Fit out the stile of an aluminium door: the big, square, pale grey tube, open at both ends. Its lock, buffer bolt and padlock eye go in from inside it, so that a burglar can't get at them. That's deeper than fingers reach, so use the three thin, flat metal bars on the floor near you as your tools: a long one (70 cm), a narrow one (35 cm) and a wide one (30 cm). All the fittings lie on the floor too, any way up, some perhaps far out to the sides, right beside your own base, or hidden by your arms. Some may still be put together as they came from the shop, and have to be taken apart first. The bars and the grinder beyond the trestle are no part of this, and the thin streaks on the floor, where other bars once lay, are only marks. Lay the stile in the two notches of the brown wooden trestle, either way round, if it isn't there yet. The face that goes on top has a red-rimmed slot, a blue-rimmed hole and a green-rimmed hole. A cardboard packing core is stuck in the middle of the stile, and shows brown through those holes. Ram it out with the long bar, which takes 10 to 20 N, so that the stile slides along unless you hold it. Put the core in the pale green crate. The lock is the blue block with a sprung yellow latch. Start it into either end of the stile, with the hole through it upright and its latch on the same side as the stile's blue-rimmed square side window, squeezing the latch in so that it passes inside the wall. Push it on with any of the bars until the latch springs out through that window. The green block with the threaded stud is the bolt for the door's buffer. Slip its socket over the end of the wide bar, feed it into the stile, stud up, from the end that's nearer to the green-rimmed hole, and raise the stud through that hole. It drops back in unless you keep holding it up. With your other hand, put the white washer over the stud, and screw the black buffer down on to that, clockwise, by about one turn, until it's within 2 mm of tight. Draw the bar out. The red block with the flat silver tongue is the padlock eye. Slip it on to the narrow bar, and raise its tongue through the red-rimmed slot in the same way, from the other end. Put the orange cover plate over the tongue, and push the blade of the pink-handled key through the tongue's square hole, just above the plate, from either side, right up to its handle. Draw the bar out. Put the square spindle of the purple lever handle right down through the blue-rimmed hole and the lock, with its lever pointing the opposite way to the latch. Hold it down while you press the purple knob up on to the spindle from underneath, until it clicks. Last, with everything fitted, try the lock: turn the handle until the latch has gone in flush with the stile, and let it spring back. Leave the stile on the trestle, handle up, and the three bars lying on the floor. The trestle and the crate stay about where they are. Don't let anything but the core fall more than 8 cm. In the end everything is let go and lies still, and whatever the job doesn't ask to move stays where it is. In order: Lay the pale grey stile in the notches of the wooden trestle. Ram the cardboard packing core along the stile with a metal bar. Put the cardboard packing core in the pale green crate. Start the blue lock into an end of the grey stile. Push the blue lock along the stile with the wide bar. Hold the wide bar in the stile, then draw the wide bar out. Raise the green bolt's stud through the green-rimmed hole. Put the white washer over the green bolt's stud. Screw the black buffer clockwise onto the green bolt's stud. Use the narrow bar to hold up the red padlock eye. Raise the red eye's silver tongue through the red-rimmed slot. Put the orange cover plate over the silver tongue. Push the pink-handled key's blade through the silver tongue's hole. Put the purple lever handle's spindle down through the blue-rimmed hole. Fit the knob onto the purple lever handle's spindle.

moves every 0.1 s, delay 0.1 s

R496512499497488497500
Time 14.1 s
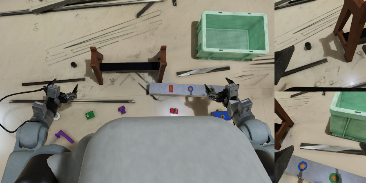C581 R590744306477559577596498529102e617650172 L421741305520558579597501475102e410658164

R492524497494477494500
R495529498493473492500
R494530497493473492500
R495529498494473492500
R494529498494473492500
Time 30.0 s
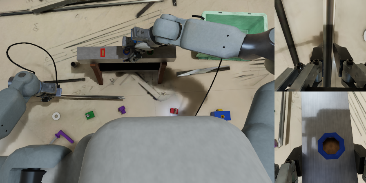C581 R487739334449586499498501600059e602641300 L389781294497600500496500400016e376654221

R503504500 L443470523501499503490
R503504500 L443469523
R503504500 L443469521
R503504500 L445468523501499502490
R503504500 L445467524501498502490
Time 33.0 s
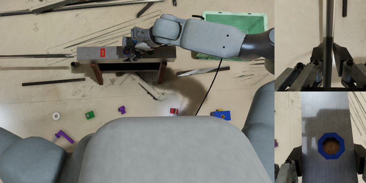C581 R487739334449586499498501600059e602641300 L335737332500600500501500400016e378647254

R503504500 L532500499
R503504500 L532500498
R503504500 L534500498e491489486
R503504500 L531500498e492487490
R503504500 L529500497
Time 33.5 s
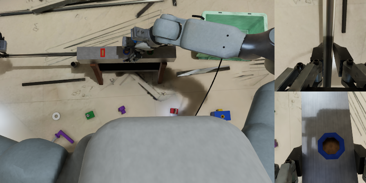C581 R487739334449586499498501600059e602641300 L352737332501600500502500400016e375646247

R503504500 L533499499
R503504500 L528501498
R503504500 L519501498
R503504500 L520500498e496491498
R503504500 L532501499e496491499
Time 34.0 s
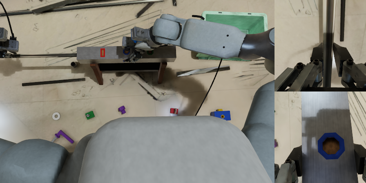C581 R487739334449586499498501600059e602641300 L363737332499600499502499400016e374644244

R503504500 L540500500
R503504500 L542500501501502498490
R503504500 L542500500501502498490
R503504500 L542501498
R503504500 L542502499
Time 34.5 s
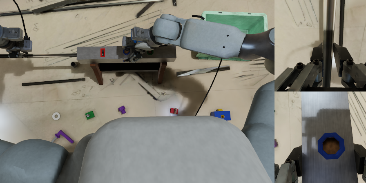C581 R487739334449586499498501600059e602641300 L377736332498600500502500400016e373642244

R503504500 L544502499499502498490e502499507
R503504500 L544502498499502498490e502498508
R503504500 L543500500500502498490
R503504500 L544500500501502497490
R503504500 L544500499501502497490
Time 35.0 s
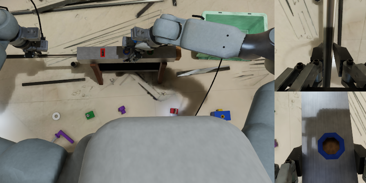C581 R487739334449586499498501600059e602641300 L393737332498600500503500400016e374642247

R503504500 L543500499
R503504500 L544501498
R503504500 L544500498e505501514
R503504500 L543500499e505499516
R503504500 L540499499
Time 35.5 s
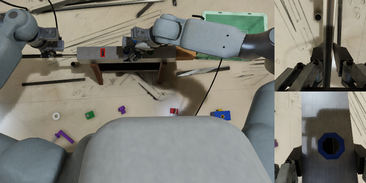C581 R487739334449586499498501600059e602641300 L409737332498600500503500400015e375644250

R503504500 L536499499
R503504500 L531499498
R503504500 L522499498
R503504500 L520499498e502495509
R503504500 L512500500e501492509
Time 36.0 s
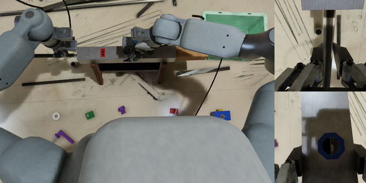C581 R487739334449586499498501600059e602641300 L422737332500600500501500400015e378646255

R503504500 L508499501
R503504500 L508499500
R503504500 L510500500
R503504500 L510500500
R503504500 L509500499e501494508
